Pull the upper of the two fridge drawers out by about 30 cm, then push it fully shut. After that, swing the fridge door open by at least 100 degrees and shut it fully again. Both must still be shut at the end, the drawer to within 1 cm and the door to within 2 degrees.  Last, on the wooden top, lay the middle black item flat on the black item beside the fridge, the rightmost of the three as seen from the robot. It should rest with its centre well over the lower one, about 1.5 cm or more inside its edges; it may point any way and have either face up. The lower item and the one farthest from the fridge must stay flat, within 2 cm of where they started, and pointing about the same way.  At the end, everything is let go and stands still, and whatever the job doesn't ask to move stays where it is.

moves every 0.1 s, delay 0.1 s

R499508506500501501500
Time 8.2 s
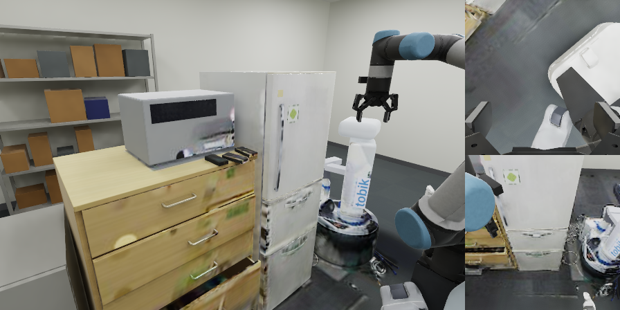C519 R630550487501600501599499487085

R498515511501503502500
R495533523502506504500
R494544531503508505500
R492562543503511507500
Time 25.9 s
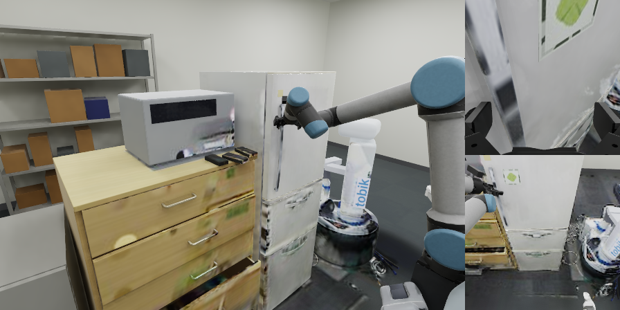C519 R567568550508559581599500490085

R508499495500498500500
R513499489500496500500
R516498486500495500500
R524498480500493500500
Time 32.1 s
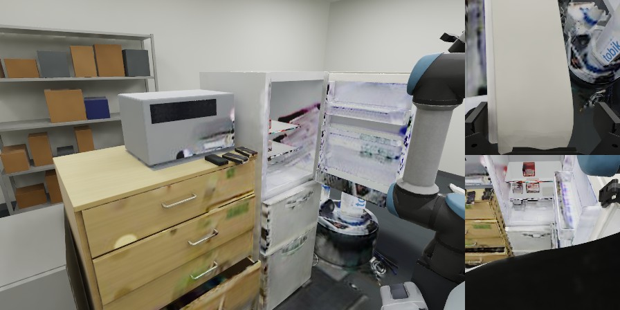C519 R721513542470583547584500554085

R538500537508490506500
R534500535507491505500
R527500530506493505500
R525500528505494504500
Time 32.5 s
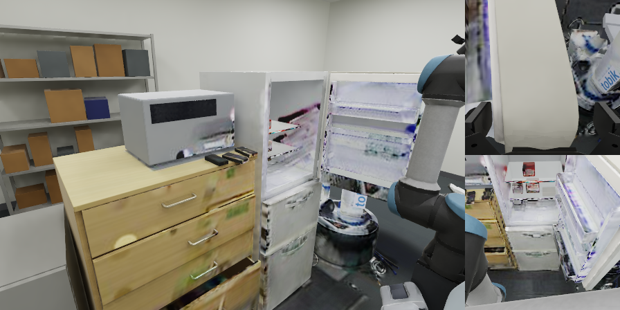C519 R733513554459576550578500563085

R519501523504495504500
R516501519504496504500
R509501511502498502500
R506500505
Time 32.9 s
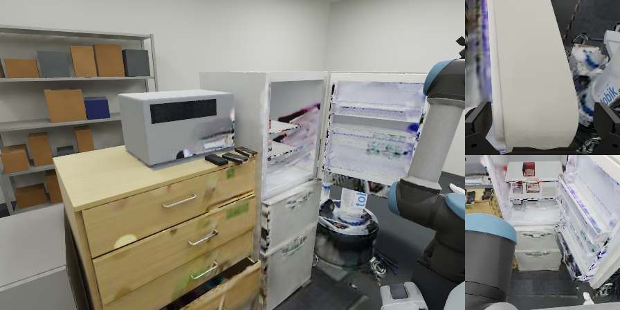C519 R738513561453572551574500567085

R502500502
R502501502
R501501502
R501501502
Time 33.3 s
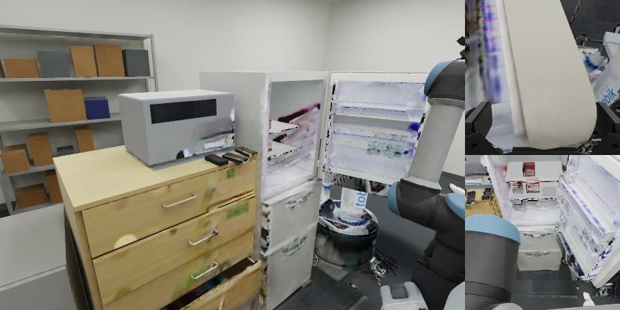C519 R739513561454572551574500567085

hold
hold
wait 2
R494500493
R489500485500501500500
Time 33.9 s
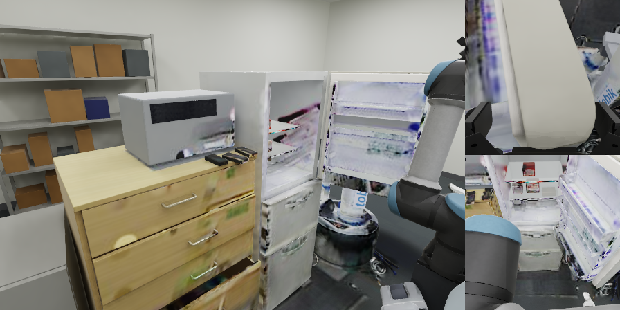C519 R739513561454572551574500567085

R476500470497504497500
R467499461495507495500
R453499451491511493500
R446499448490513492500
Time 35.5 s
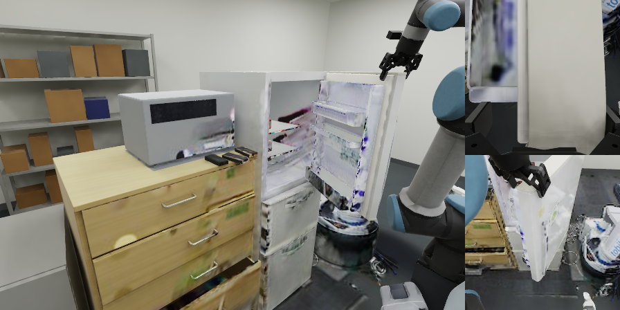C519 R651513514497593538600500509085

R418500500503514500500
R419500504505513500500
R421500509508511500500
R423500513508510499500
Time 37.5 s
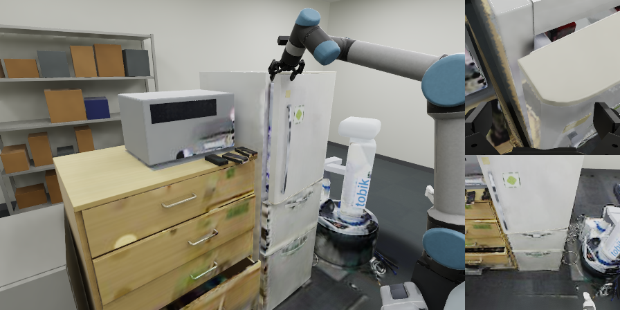C519 R551513546485572568597500522085

R488500513
R490500511501502500500
R491501509
R492501508500502500500
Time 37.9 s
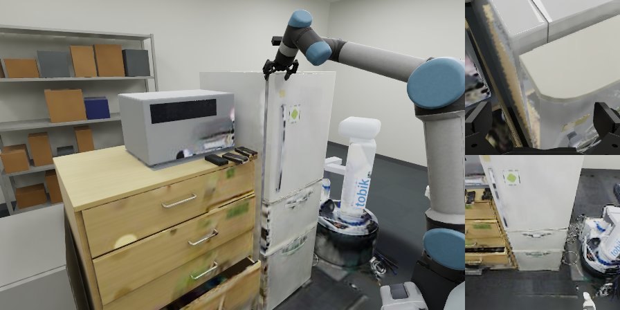C519 R547513550485571569598500521085

R496500505
R498500502
hold
hold
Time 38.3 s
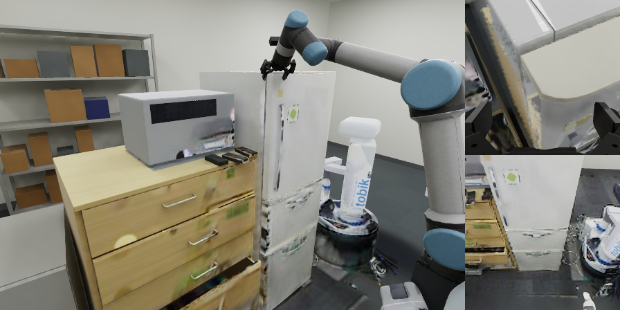C519 R546513551486571569598500520085

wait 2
R502503492500499500500
R503505484500498500500
R504512468500494500500
R504516458501491500500
R495531456501487500482
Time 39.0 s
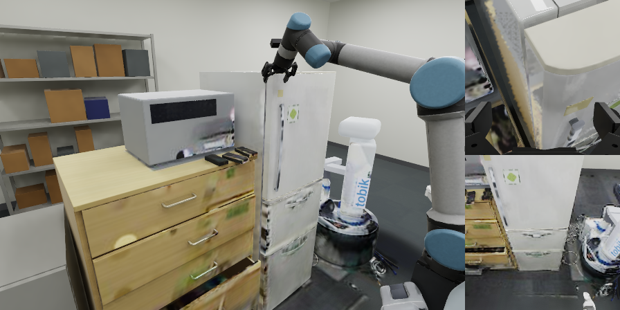C519 R547518542482571568597500525085

R487541462501485500482
R473555476500483500482
R467561486500482500500
R462566494500482501500
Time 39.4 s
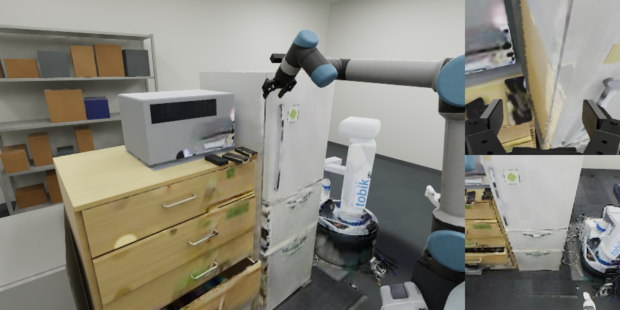C519 R539536533469571563590500544067

R462569495500482500500
R461570495500482500500
R460570495500482500500
R461570495500482500500
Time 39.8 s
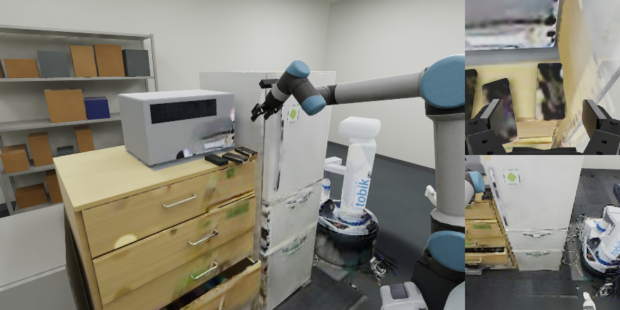C519 R525560531456571555578500562067

R462569495500482500500
R467561496500485499500
R472553496500487500500
R481537497500491500500
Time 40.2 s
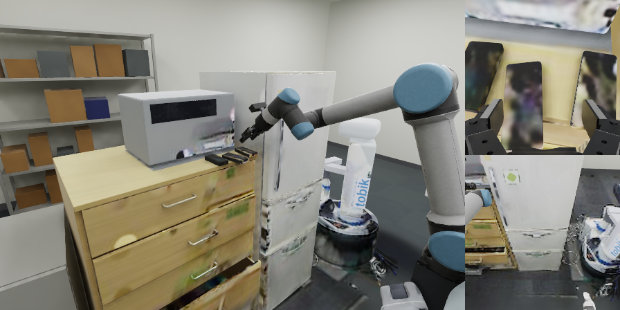C519 R513582530446571546565500576067

R487526497500493500500
R494512499500497499500
R498506499
hold
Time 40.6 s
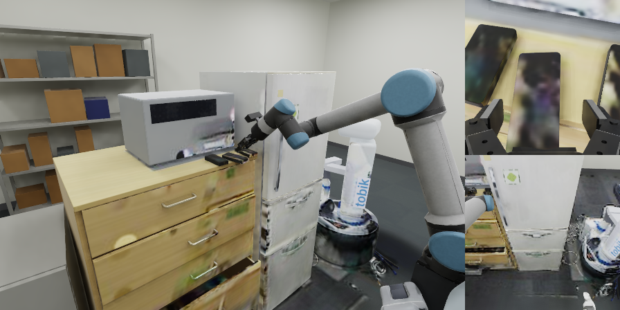C519 R509588530444571543560500580067

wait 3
R493506503500502500500
R486513506500504501500
R478522510500505501500
R477526512500505500500
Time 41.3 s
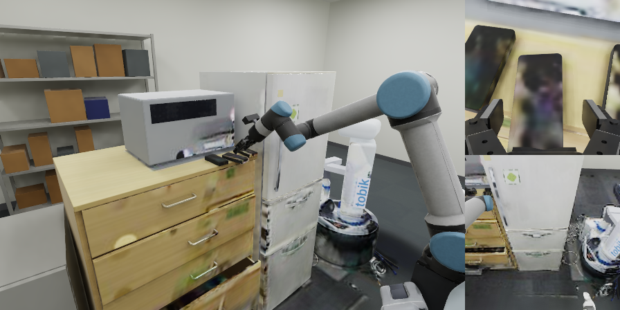C519 R505592531445571545563500578067

R482523510500503500500
R488518508
R496509503
R498504502
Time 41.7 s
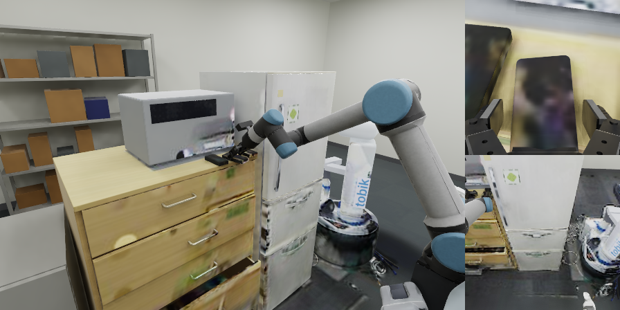C519 R500599534446571546565500576067

hold
hold
hold
hold
R500499501500501500460
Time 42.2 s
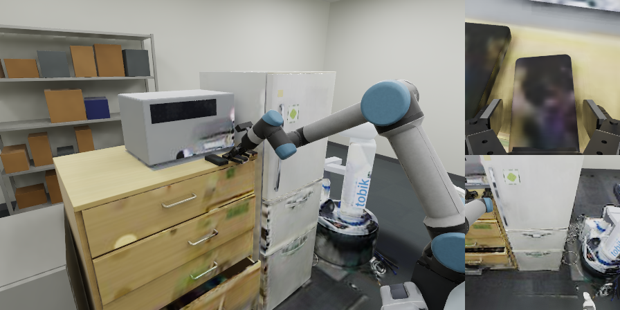C519 R500599534446571546565500576067

R500499501500501500460
R500499500500500500460
R500500500500500500460
R500500500500500500460
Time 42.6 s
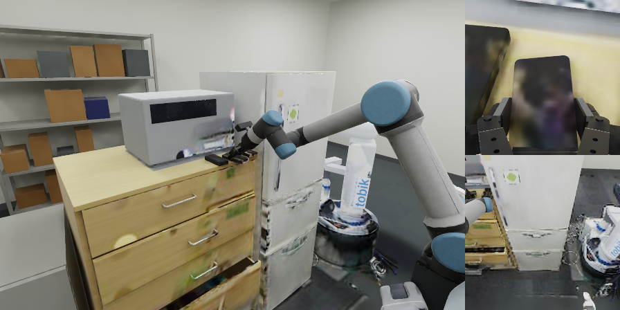C519 R500599534446571546565500576051

R500500500500500500460
R500492500500500500460
R500484500
R501478501
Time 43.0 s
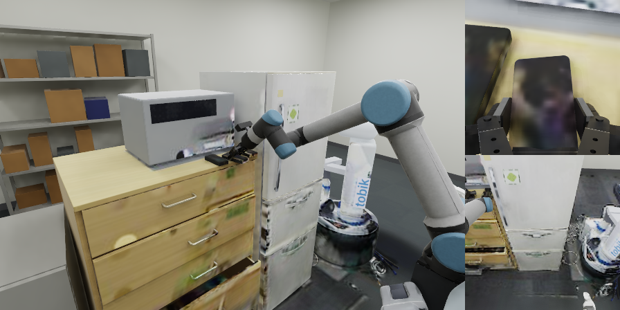C519 R500597534447571546565500576051

R500476500
R500483500
R500489500
R500495500
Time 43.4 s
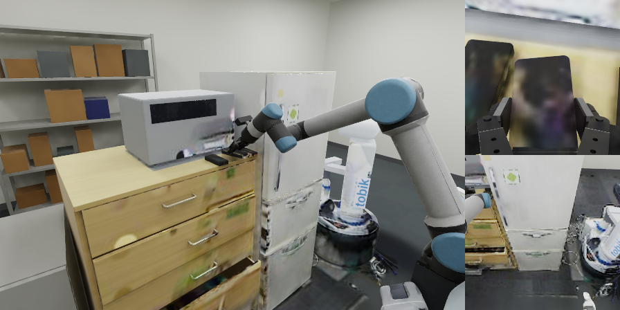C519 R500593534447571546565500576051

R500495500
R500496500
R500498500
hold
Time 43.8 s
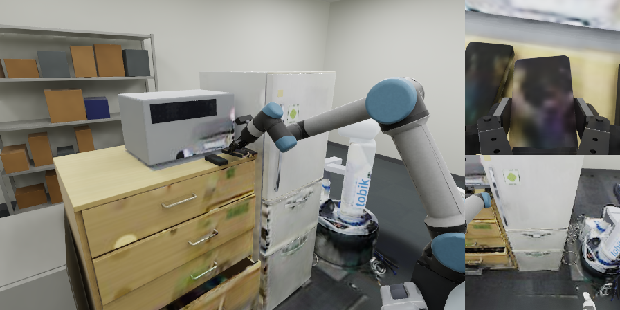C519 R500592534447571546565500576051

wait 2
R504499506500503500490
R507499512500505500490
R514499524500511500490
R518499532500515500490
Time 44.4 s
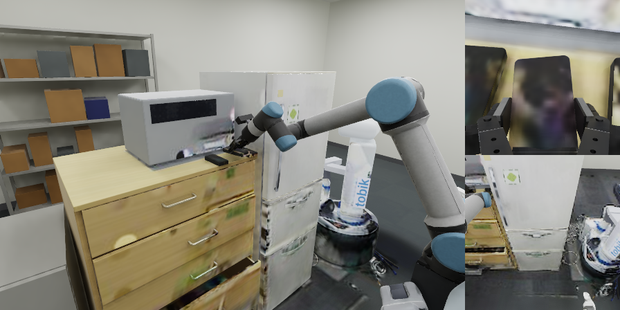C519 R502591538449570549569500572051

R523501541499519500490
R524503543499519499490
R524506543499519499490
R523508540500518499490
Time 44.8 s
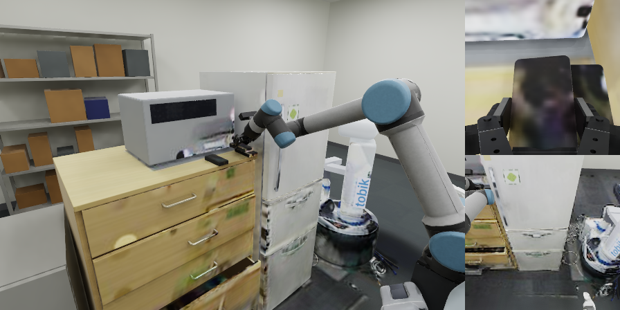C519 R510589552462571560584500554051

R516514528499512500490
R510519517499507500490
R504517507
R503512504
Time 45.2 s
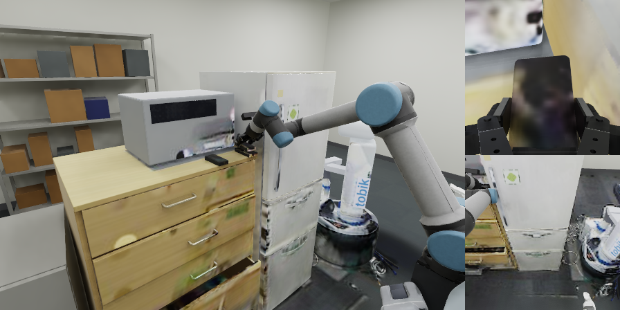C519 R514592559468570564590501544051

R502508502
R502507502
R502507502
R502507502
R501505501
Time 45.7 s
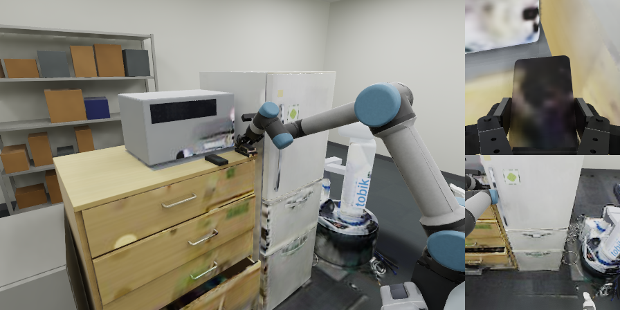C519 R514593559469571564590500544051

R501503501
R500502500
hold
hold
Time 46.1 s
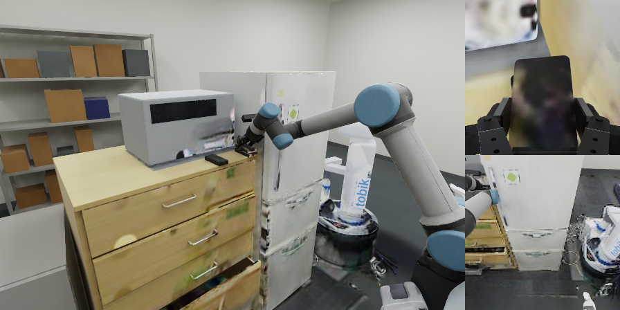C519 R515594559469571563590500544051

R500501500500500500517
R500500500500500500517
R500500500500500500517
R500500500500500500514
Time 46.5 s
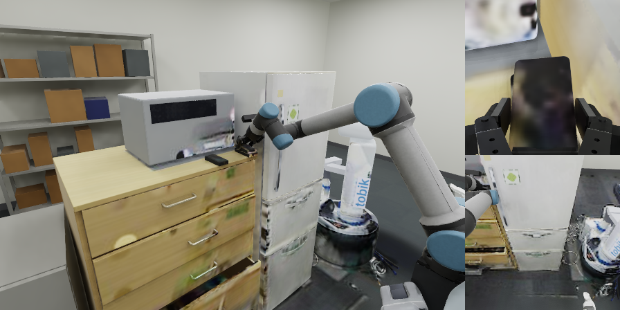C519 R515594559469571563590500544067

R501492497
R502484494
R507471482
R511463471
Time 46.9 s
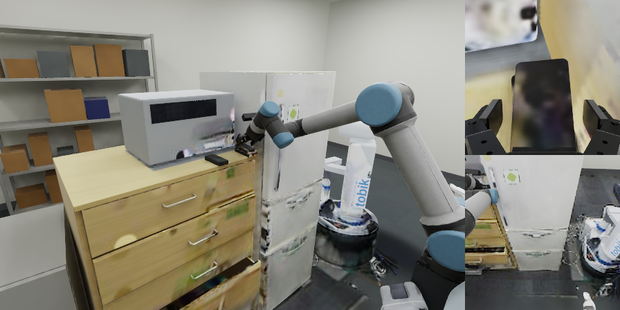C519 R515590557469571563590500544068

R517457456
R520456449
R520460448
R519464453
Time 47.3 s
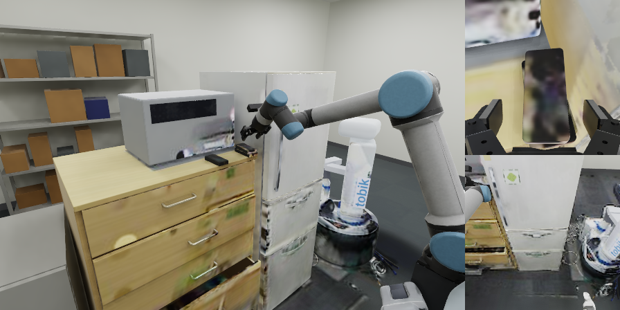C519 R522577541469571563590500543068

R513473466
R510480475
R504489488
R502493493
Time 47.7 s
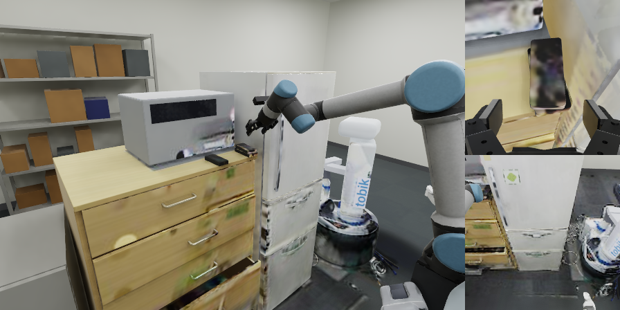C519 R526570532469571563590500544068

R500496498
R500496498
R500495499
R500495499
R500496499
R500498499
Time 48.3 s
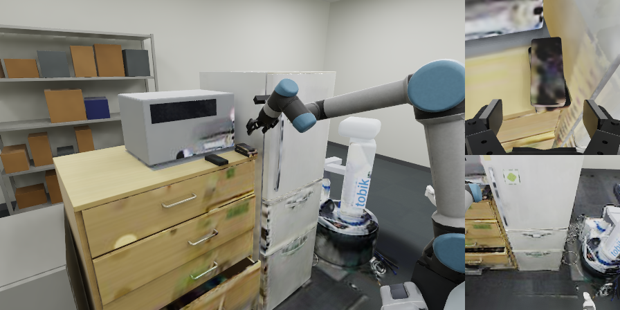C519 R526569531469571563590500544068

hold
hold
hold
hold
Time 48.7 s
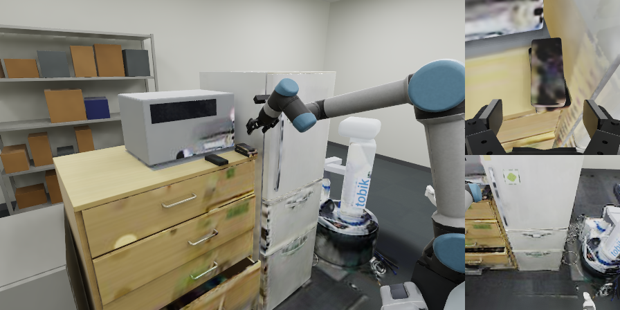C519 R526569531469571563590500544068

hold
hold
hold
hold
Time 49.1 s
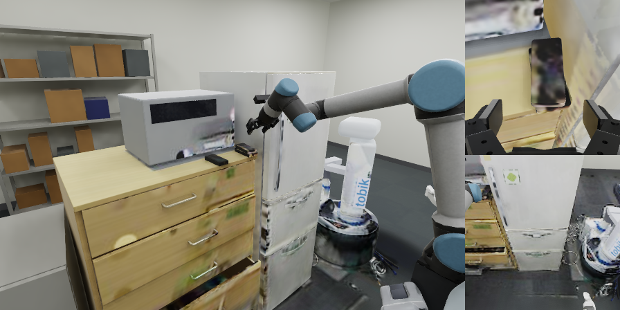C519 R526569531469571563590500544068

hold
hold
hold
hold
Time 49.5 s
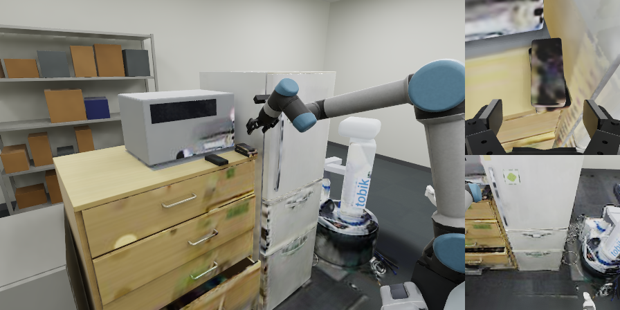C519 R526569531469571563590500544068

done
